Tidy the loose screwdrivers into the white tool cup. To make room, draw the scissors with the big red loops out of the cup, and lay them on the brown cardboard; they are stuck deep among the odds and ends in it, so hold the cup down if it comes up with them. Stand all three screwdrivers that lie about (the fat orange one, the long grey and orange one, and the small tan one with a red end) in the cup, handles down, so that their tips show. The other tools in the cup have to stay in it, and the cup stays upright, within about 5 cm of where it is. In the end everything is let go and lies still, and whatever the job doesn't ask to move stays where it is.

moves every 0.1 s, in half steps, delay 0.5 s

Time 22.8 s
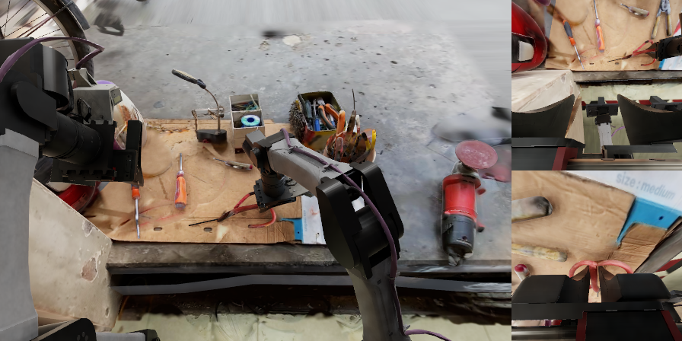C553 R501674347508600504519502402015 L437602325502589546600500494087

R511516481491500495513
R511516481494500496511
R509516482494500496500
R511518481494500496500
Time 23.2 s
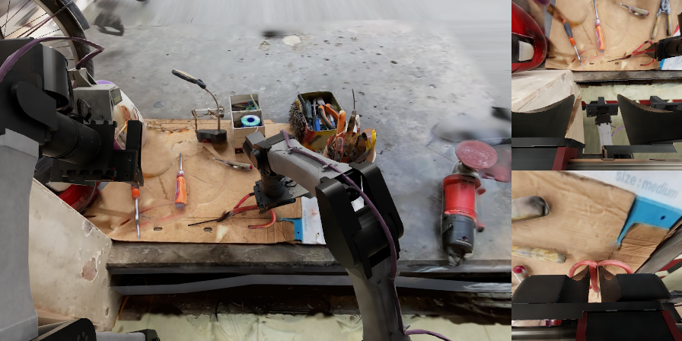C553 R501675346507600503518502402015 L437602325502589546600500494087

R511518481492500497500
R510504484491500495500 L501510511498500501463
R507494488491500495500 L500520522497498499463
R501456497 L500550551493496499479
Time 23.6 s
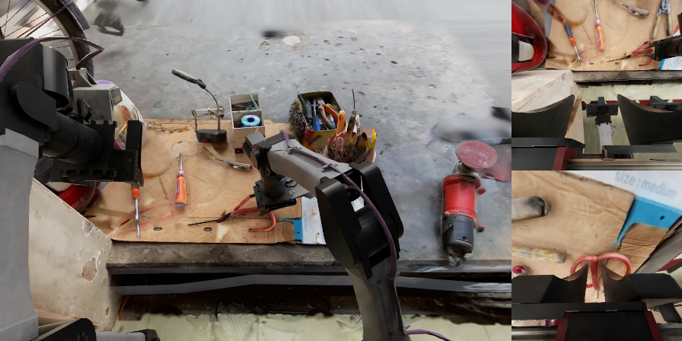C553 R501675346507600503518502402026 L437602325502589546600500494087

R496424506 L501578575486494498500
R516404506506490499500 L505602589479492497500
R536400500512480501500 L505610591477490498500
R580404486518462496533 L506608590479488499500
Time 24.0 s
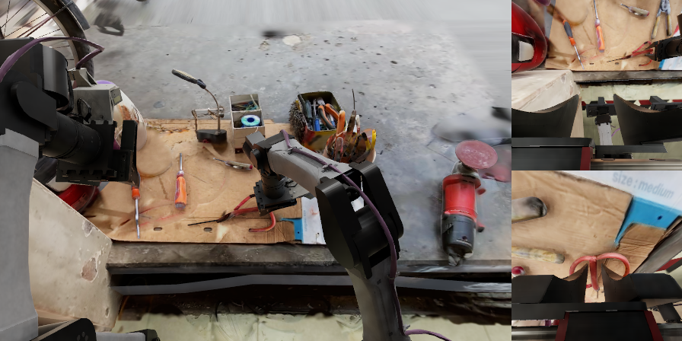C553 R501675346508600502518500402026 L437602325502589546600501494061

R607388488531446496533 L506606590482488500500
R639392483536436491518 L506606590484488499500
R647408477535430485500 L506600595488488499500
R649426467532426478500 L506594599492488502500
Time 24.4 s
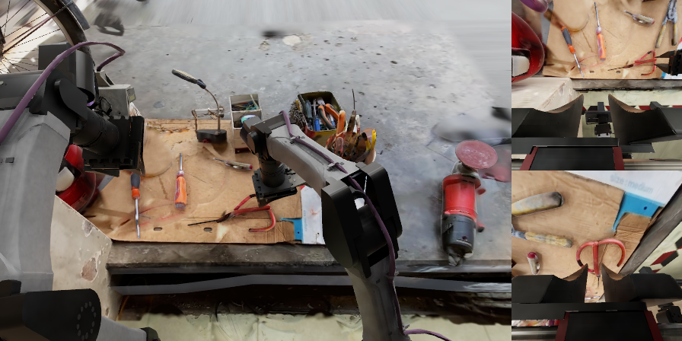C553 R501663346509600500520499402026 L436613338502591542600500496050

R647434464532424473500 L507588601494490501500
R648432461532422471500 L507590601496490502500
R650430460534420470500 L506596599496488502500
R646432458536418469500 L508594594496488502500
